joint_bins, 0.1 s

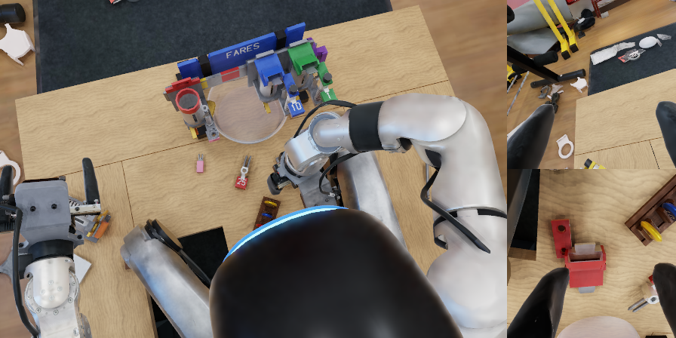R joints -81 -42 95 12 -36 -27 40, 227 -81 232, -2 10 -99, -7 99 10, 61. L joints -5 56 20 -27 -30 31 -7, 331 247 428, 96 -10 -25, -20 -89 -40, 84. Camera 118 34 942, 21 -9 -97, -38 -92 0

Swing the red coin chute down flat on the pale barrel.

127 129 129 129 128 128 131 185 128 128 128 128 128 128 128 254
